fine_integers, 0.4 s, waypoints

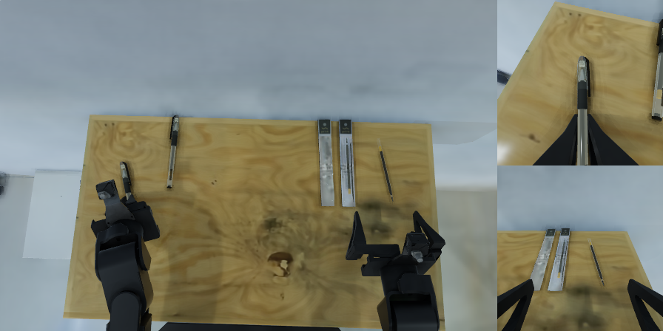R 442 -222 83, 93 4 -38, 3 -100 -2, 99. L 470 242 14, 67 20 -71, 28 -96 0, 10. Camera 364 10 816, 22 1 -98, 2 -100 0
44183,-22176,8273,-25786,-247,-17367,9924,47034,24199,1366,-27842,-4034,-11411,986

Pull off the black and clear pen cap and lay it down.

43743,-18379,8982,-25295,-2881,-16086,8436,47057,24244,4675,-28242,118,-11802,0
